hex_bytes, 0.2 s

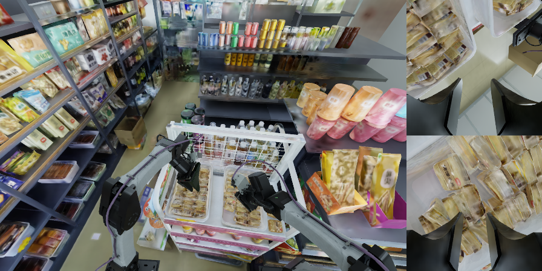R 206 752 305, -33 82 46, 66 -15 74, 31. L -31 672 327, 59 78 -20, 73 -62 -29, 39. Camera 869, 1 72 70, 100 -1 0

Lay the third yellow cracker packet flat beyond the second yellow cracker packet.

8247958F28B478E78EA4D8008008008008008008A9
